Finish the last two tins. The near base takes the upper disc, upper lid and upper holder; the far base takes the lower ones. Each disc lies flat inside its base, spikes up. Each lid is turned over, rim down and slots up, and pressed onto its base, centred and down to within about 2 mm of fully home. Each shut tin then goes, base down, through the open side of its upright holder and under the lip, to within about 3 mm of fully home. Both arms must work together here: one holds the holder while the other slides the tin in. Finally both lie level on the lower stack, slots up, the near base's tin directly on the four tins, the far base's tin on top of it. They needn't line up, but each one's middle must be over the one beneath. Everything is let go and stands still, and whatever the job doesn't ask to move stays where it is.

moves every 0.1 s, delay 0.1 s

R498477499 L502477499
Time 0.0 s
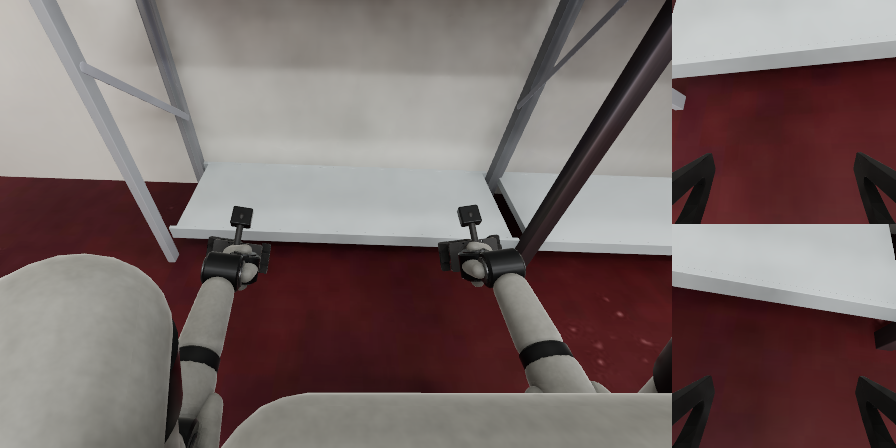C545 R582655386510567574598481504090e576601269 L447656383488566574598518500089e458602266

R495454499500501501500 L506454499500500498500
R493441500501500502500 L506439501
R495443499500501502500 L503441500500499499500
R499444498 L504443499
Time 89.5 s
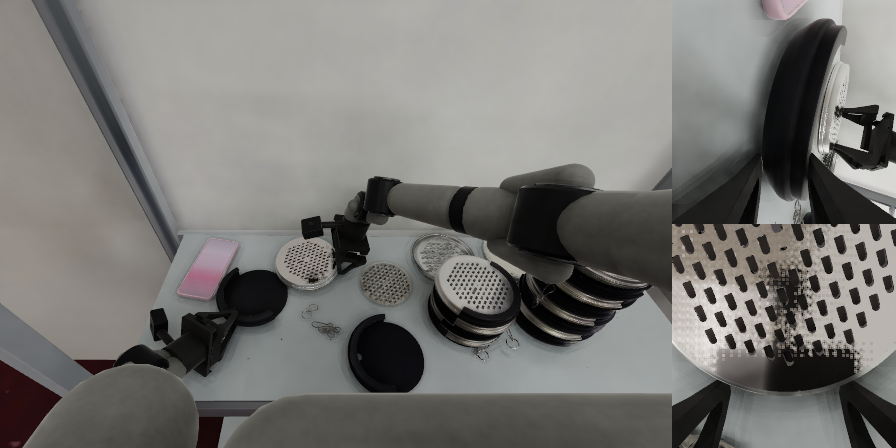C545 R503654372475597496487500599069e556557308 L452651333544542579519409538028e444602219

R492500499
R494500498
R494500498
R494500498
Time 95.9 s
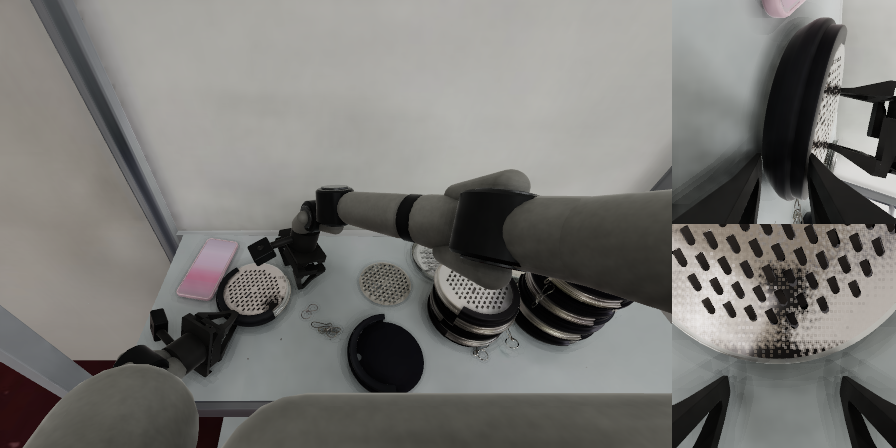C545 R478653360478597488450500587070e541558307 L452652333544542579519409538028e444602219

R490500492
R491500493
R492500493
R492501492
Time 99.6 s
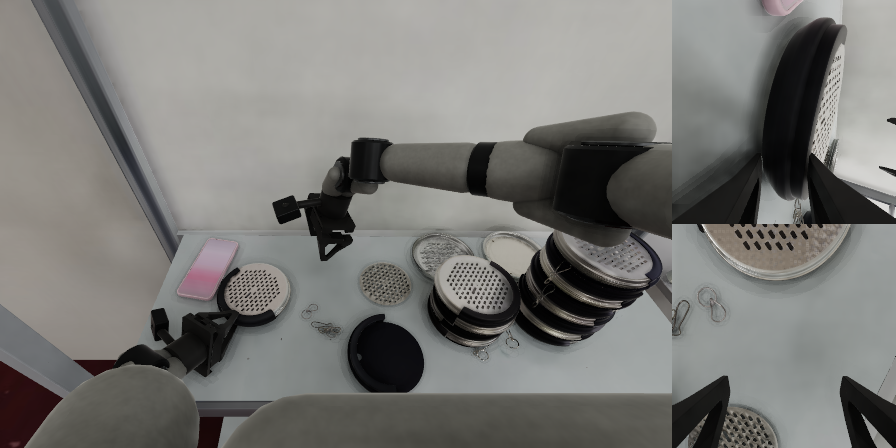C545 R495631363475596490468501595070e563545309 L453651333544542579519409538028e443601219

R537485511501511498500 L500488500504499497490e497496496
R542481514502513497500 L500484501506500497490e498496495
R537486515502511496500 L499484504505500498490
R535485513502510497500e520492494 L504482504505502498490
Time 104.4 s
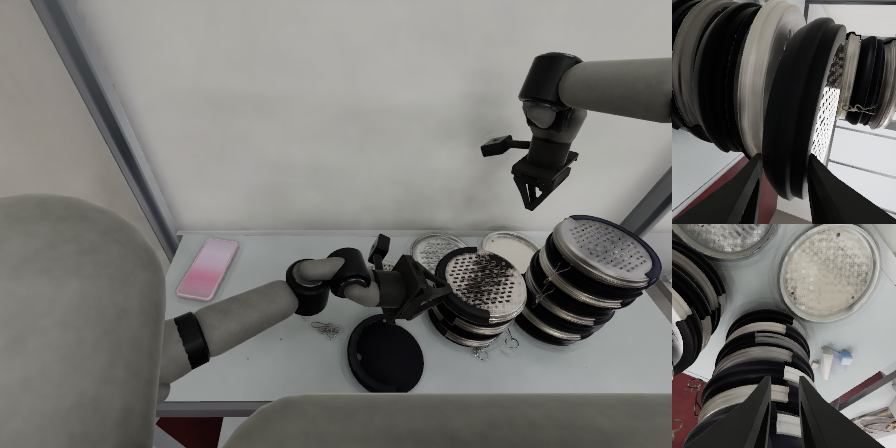C545 R594605368516598491575493566017e589523297 L548621331592536518534407511028e437584276

R502500499 L511495504501501501490
L509495501e502483516
L505497503502501502490e499478518
L500499507502501503490
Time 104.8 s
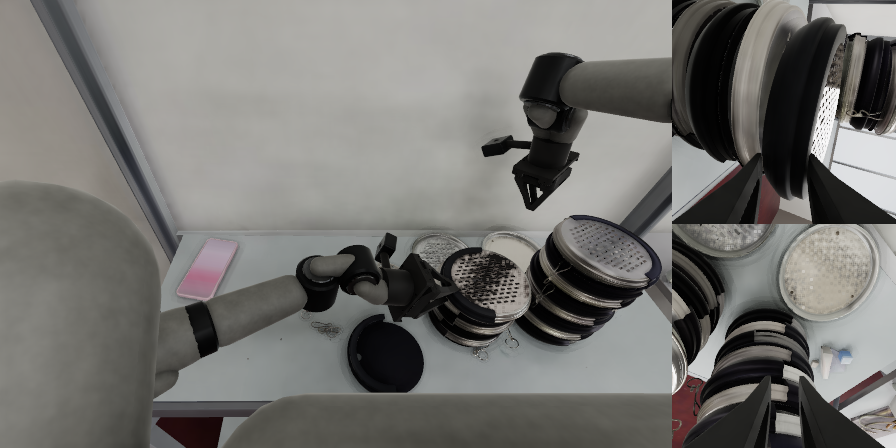C545 R594605368517598491575493565017e589523297 L552622330591537517536407511028e439582280

L500501509501499503490
L500502505
Re496495501 L499501503e500488509
Re496495501 L499501502e499487508
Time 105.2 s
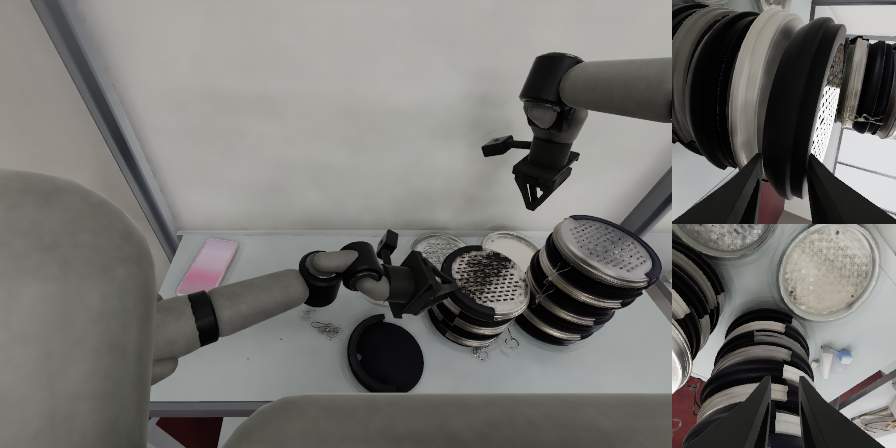C545 R594605367517598491575493565017e589522297 L552622332590539518538408510028e439579283

R499498501 L499500502
R500498501 L499499503
L499499503
L499499503
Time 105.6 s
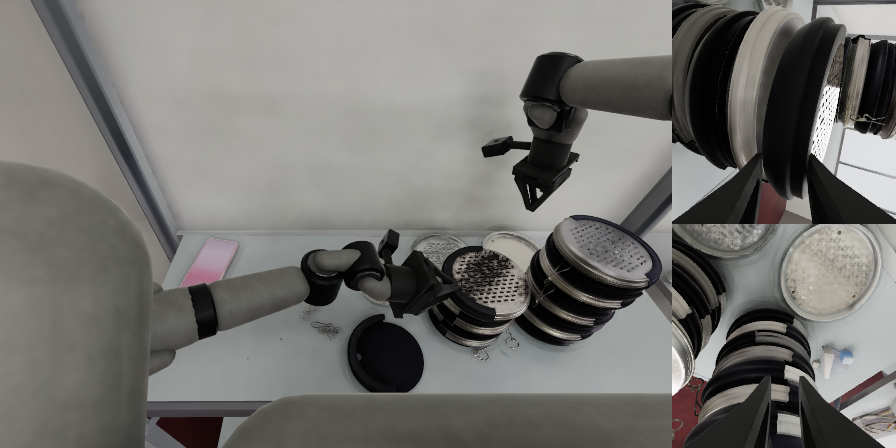C545 R594605367516598491575493565017e588522298 L552622332590540518538408510028e439577284

L499500502
hold
hold
hold
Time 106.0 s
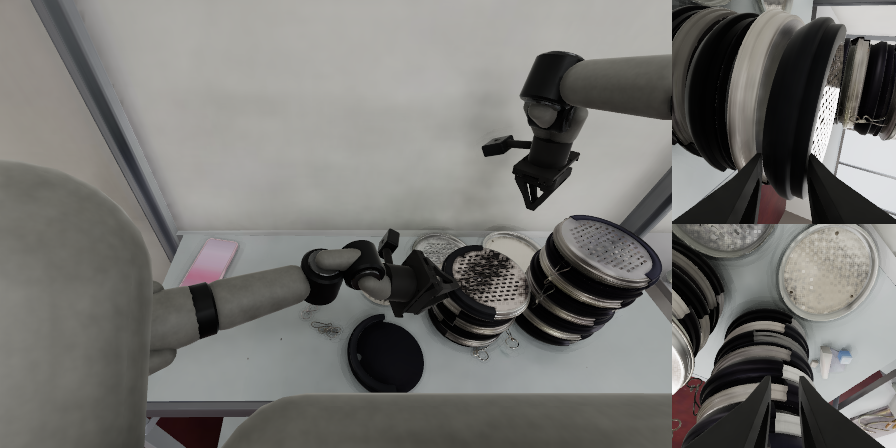C545 R594605368517598491575493565017e588522298 L552622332590540518538408510028e439577285

hold
hold
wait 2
R503514501
R506529502 L501500500
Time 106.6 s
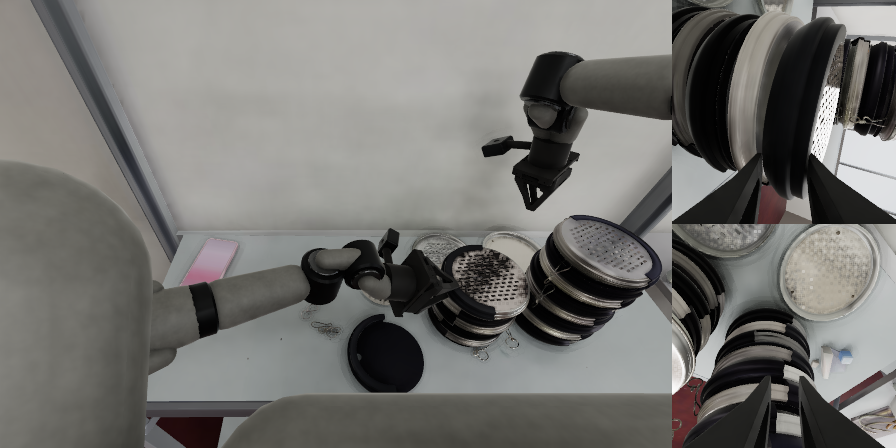C545 R595605368517598492575492566017e588522298 L552622333590540518539408510028e439577285

R505529499
R503530497 L500499500500500500514e499489506
R503529502 L499497500500500501513e498486507
R502533501 L487493497500501501511
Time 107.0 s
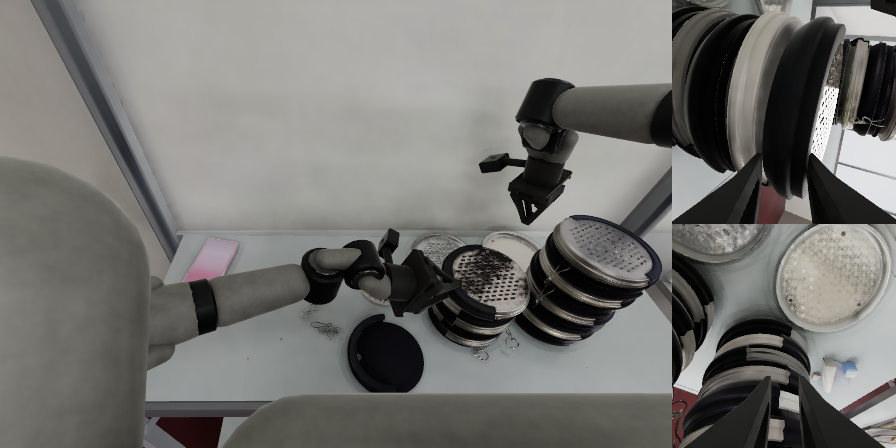C545 R597615368517598492575493565017e588528299 L552621333590539518538408509033e438575285

R501536497 L474492495
R500533499 L466490493
R500531500 L467487493
R499529499 L469487494
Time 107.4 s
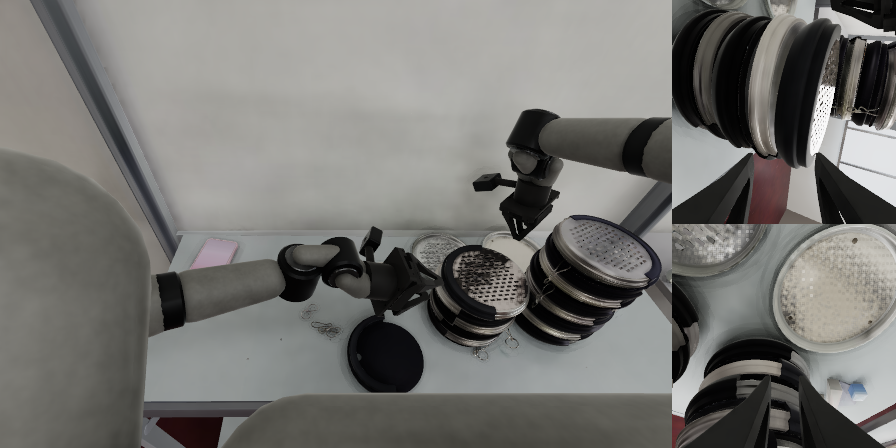C545 R597628368517598492575493565017e587536301 L542619331590541518539409510039e431568283

R499526498 L473488496
R499520499 L478488497
R500512500 L489491497
R500510500 L491492498
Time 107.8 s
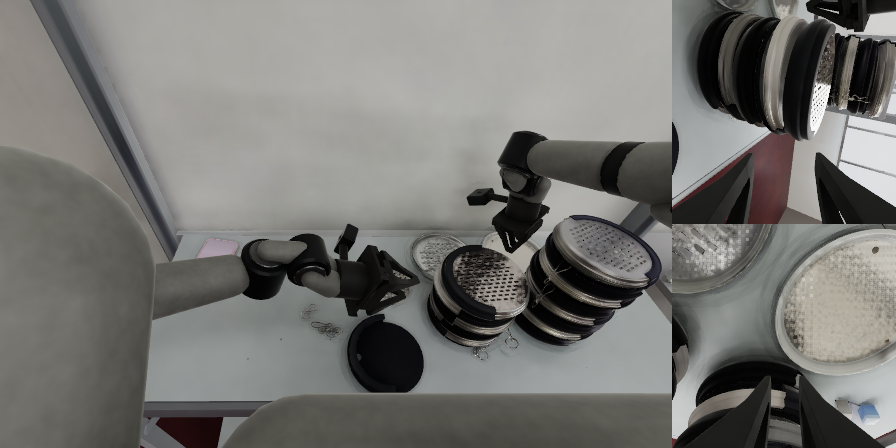C545 R597637368517598491575493565017e585542303 L532616329589541518540409510039e424561279

R501510500 L492491497
R500511499 L490491497
R500510499 L492492498
R500508500 L494492497
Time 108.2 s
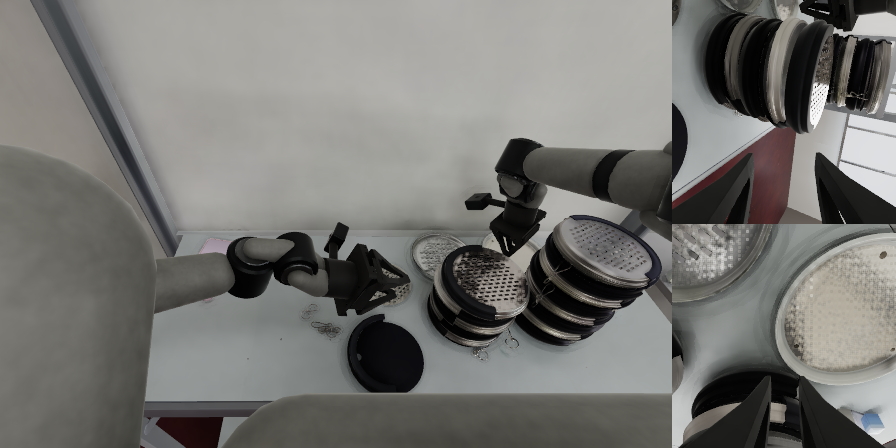C545 R597640368517598491575493565017e583544303 L528615328589541518540409510039e422558277

R501507500 L495492498
R500507499 L495492498
R500508499 L495493498
R500506499 L498493498
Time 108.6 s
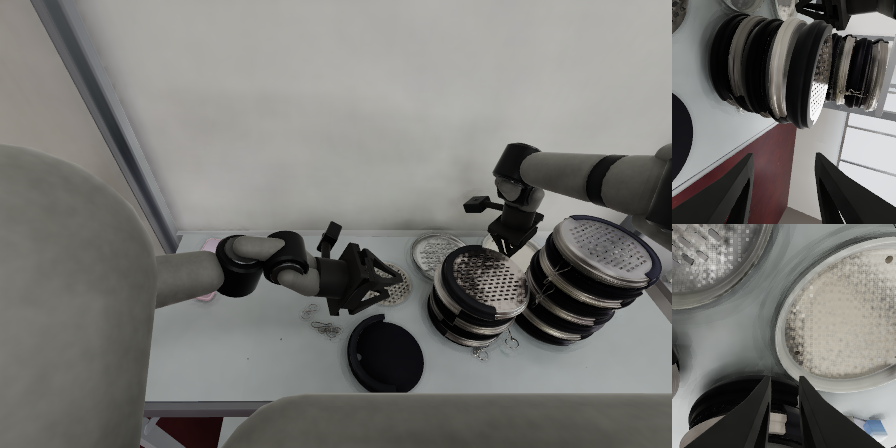C545 R597642369517598491575493565017e582545304 L525614328589541518540409510039e420556276

R501503499 L500494498
L502494499
L502495499
L502495499
L502495499
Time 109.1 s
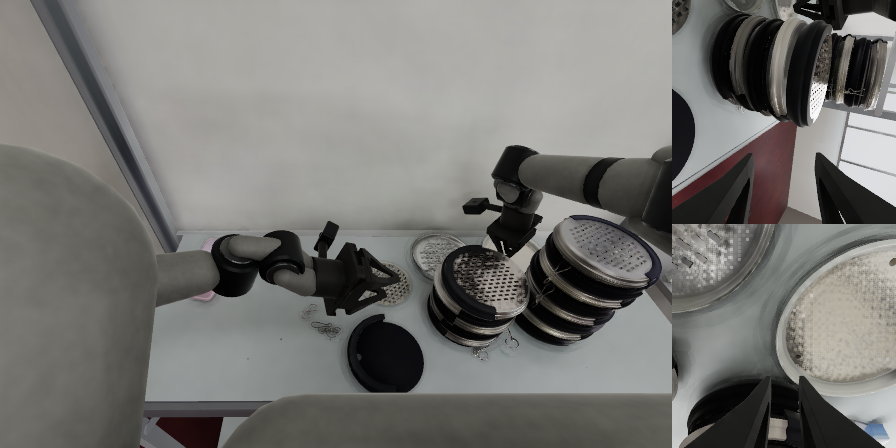C545 R597643369517598491575493565017e582546304 L525613328589541518540409510039e420555275

L502496499
L501497500
hold
hold
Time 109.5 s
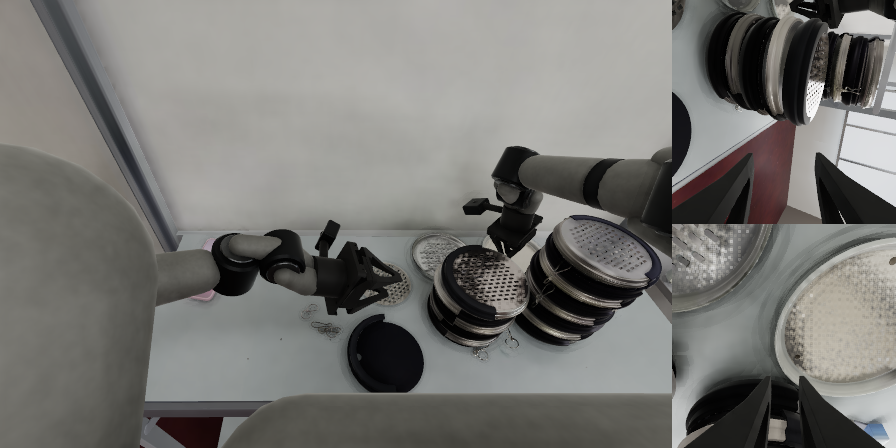C545 R597643368517598491575493565017e582547304 L525612328590540517539409510039e420555275

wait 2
R500508499499500500500
R499515499498499500500
R496518497496499500500
R493516497497499501500
R493509500
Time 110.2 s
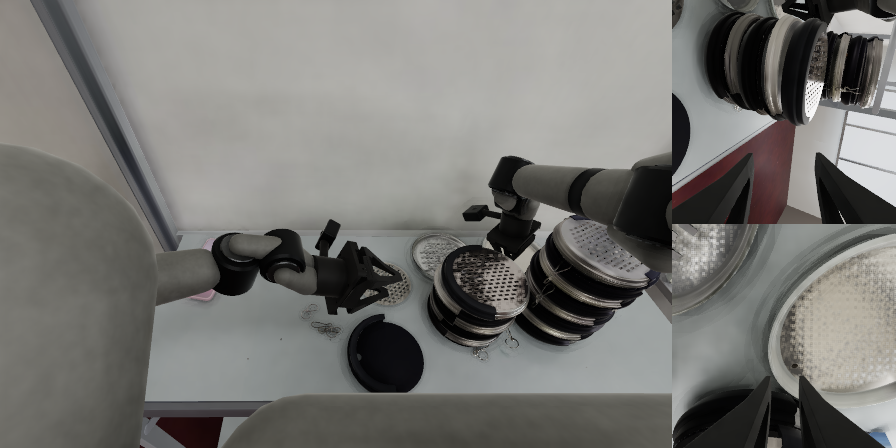C545 R598648368518598489575493566017e578550305 L525612328590540517539408510039e420555275

R496506500
R499506499
R497506499
R497507499
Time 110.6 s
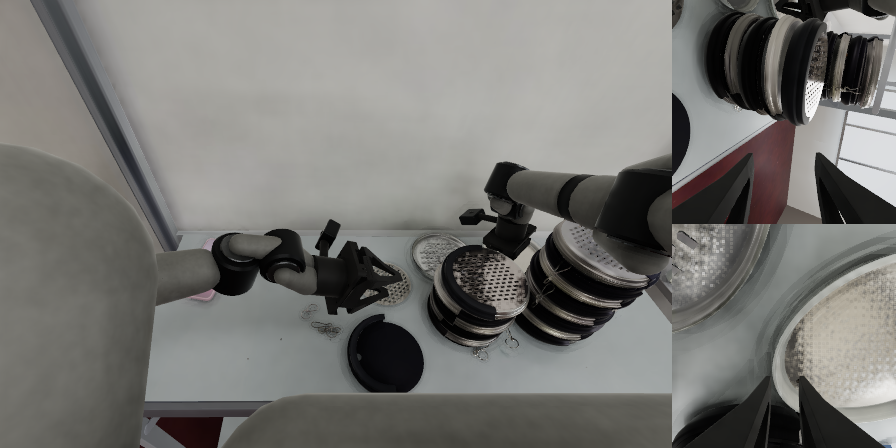C545 R598651368518598489575494566017e575552306 L525612328590540517539408510039e420555275

R497507500
R497507499
R496504499
R496501499
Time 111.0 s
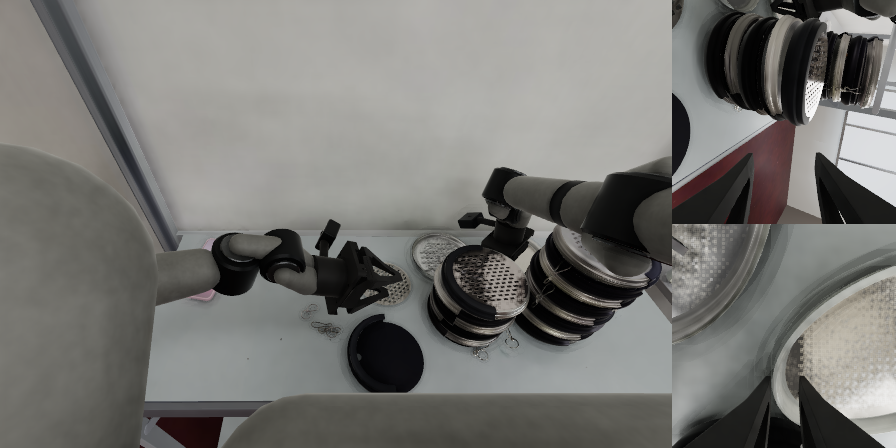C545 R598654368518598489575494566017e573553307 L525612328590540517539408510039e420555275

R497499500499499500483
R498499501499499500483
R497499501500500500495
R497499500
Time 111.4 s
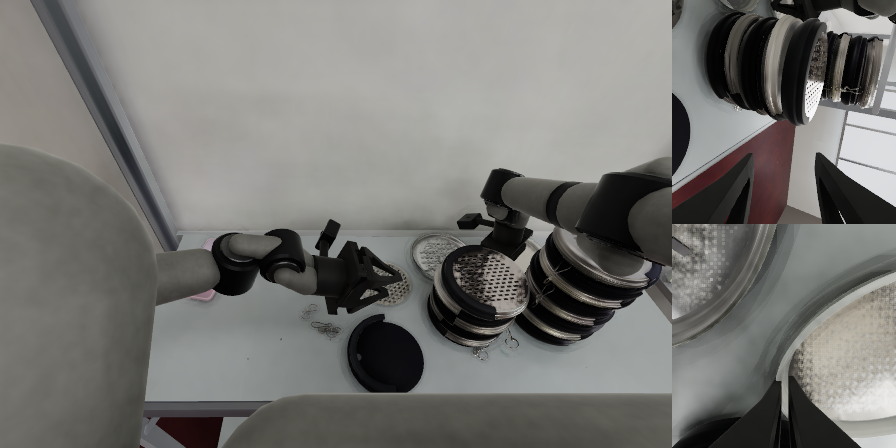C545 R598654368518598488574494567004e573554307 L525612328590540517539408510039e420555275

hold
hold
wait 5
R496495501 L486504498503498502500
R493490502 L471509497506496504500
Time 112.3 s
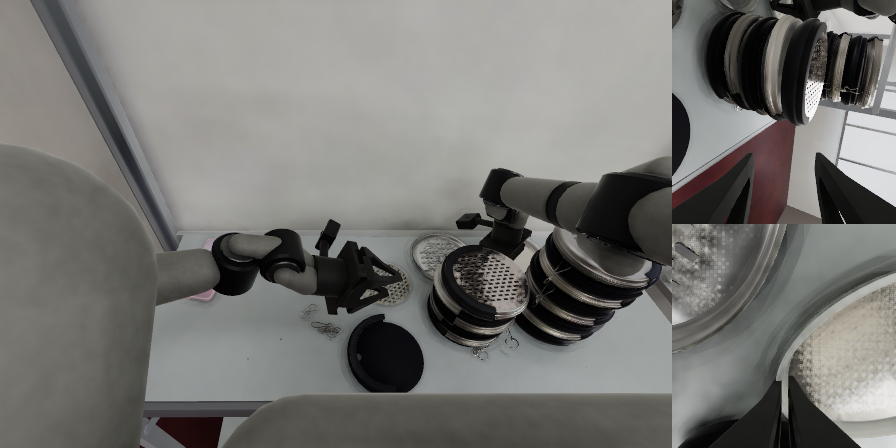C545 R596654368518598488575495566004e573553307 L524611327590539518539408509039e419554274

R494490504 L471512498505496505500
R495485506 L471514496504496505500
R494481505 L468513495506496505500
R495484506 L474512495504497504500
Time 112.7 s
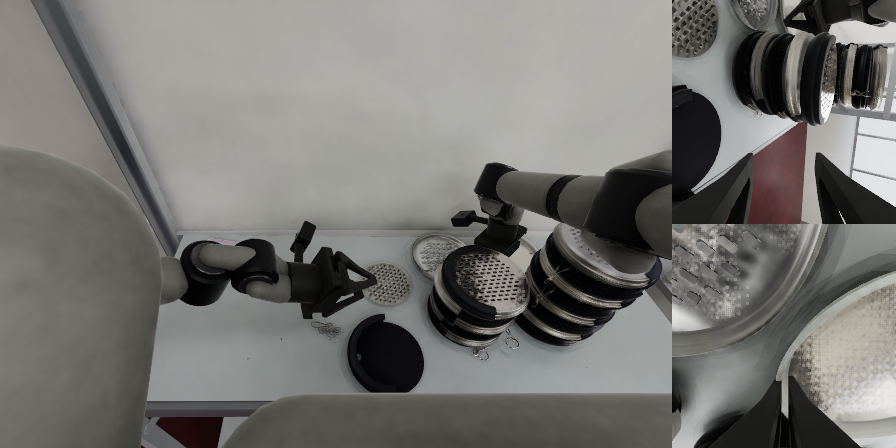C545 R592651368517598487575496566004e574552307 L514614327587543525543410503039e415548269

R498479506 L470514496504496505500
R498476503 L467514496506495505500
R499478505 L472512494504496505500
R502474506 L471513495504497505500
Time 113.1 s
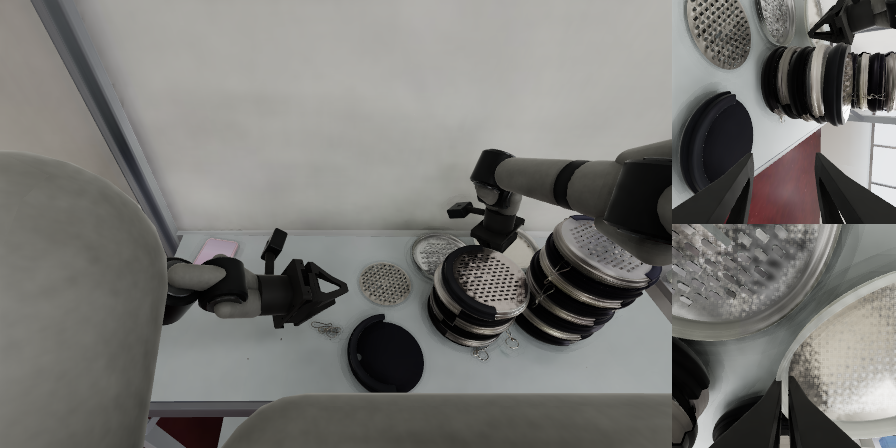C545 R589644368517598487574496567004e576547306 L502618326583546533549413500039e412542264

R502471502 L469512495506497505500
R503474503 L473512494504496505500
R497473503 L472512494504496505505
R489472499 L469511494506496505505
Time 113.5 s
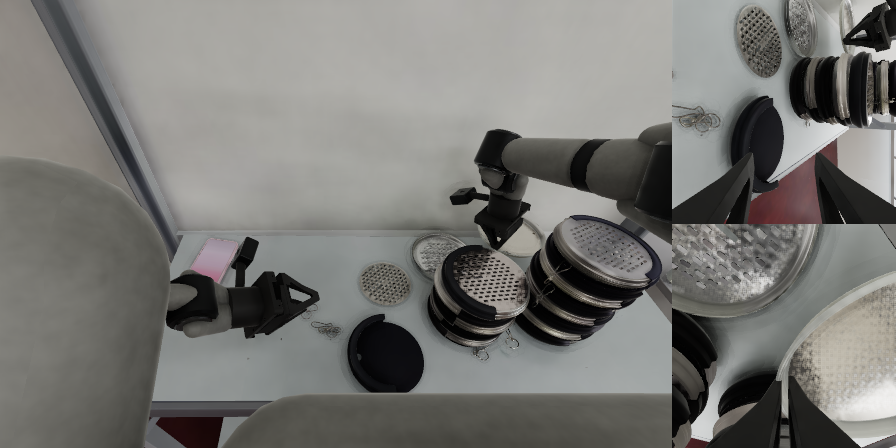C545 R589635369518598488574495567004e579542305 L491621325578548540554416496040e411537259

R489476501 L472512494504497504500
R486475503 L472513493504497504500
R481475499 L467513495506496506500
R483479500 L471513493503497505500
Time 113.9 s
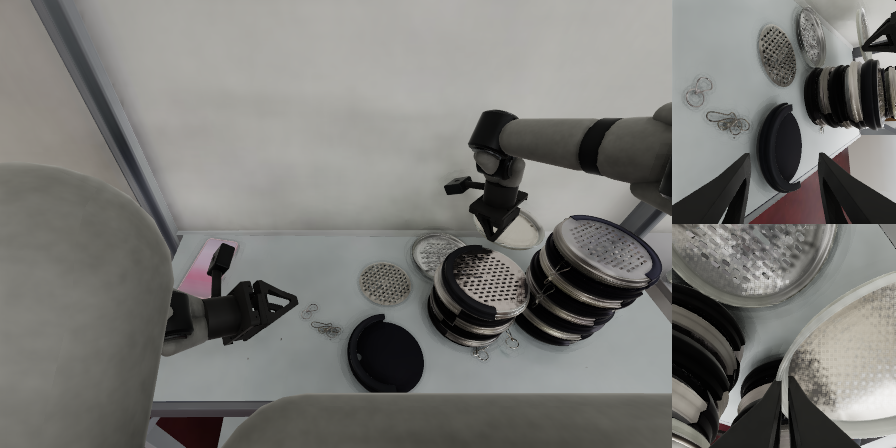C545 R582627367517598487575496566004e580536305 L481624324574548547558419492043e410534256

R488473501 L472512494503497505500
R492467499 L472511495505497505500
R492464501 L470513493504497505500
R490463501501499500497 L482510494508502508500
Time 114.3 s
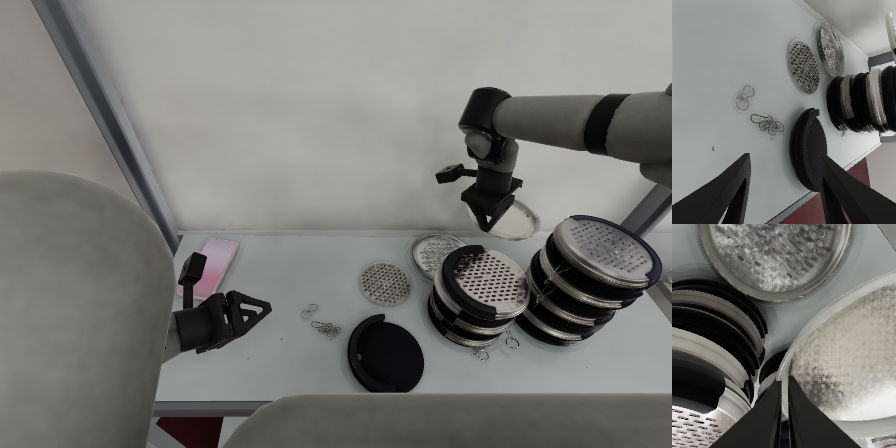C545 R576617366518598487574495567004e581531304 L470627323569549553563423489043e410531253

R487464497 L494505496513508511500
R486464498501498500497 L500504496513510511500
R478475498502494500497e491477497 L499504496513509511500
R470488496501491500497e489484499 L498505496513509512500
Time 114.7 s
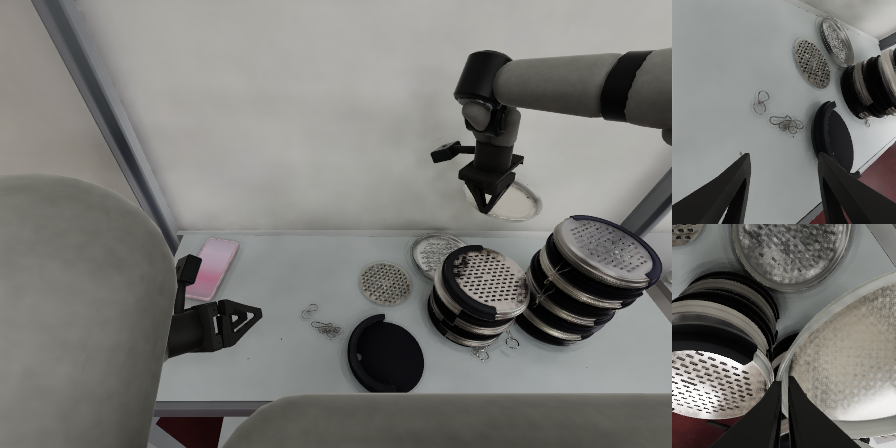C545 R570605364518598487573496569004e580523302 L467628322568549555570436470043e410531253

R464493498501489500497 L498505496512509512500
R473494500502492500497 L498504498508506508500
R476496499502492499497 L498504498508506507500
R473498497501492499497e487493502 L499504497511508510500
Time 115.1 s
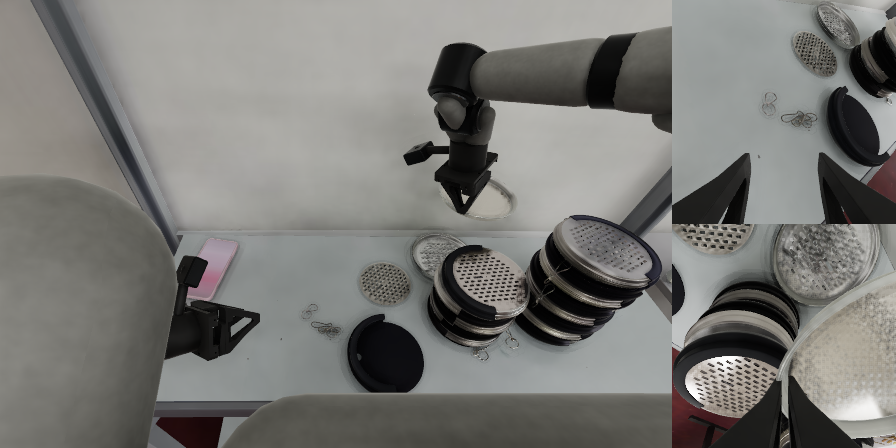C545 R558604362519598490564496577004e576519303 L466628322568550554574451453043e410531253

R464498496501489500497e482492503 L499504497513509511500
R471496501502491500497 L500504497509506507500
R474496501502492500497 L499504497508506507500
R471499498501491500497 L500503497511508509500
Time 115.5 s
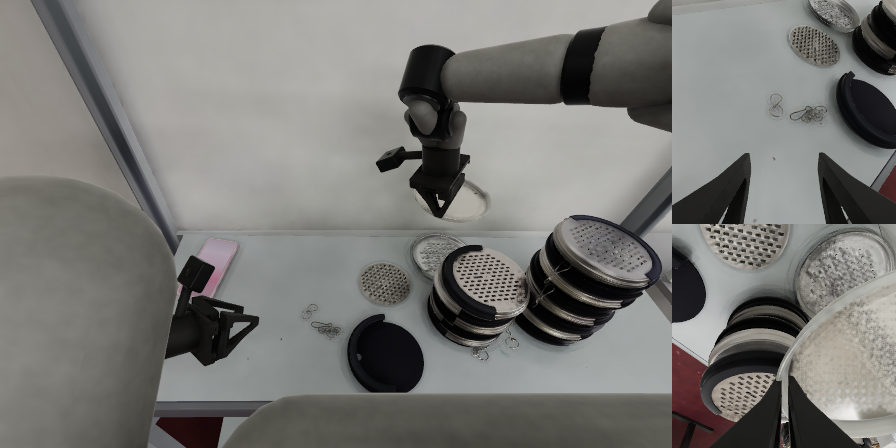C545 R547604359520598492555496584004e571518304 L466628322567550554573469439043e410532253

R463500496501488500497 L500502498514509511500
R472499498502491500497 L501502498509506507500
R474501500502492500497e481494501 L501503498509506506500
R472505500502491500497e477495502 L500502498512508509500
